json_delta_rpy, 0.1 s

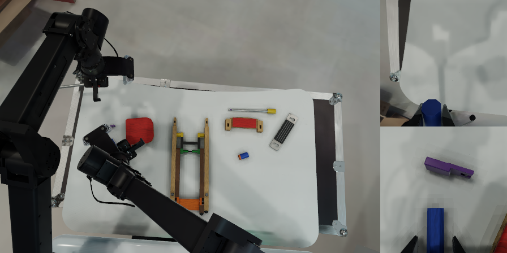R 311 228 15, 45 34 -82, 61 -79 1, 29. L 497 280 70, -3 14 -99, -99 -17 0, 14. Camera 226 3 759, 22 1 -98, 7 -100 0

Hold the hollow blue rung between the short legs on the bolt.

{"right": {"grip": 0.34}, "left": {"grip": 0.00}}
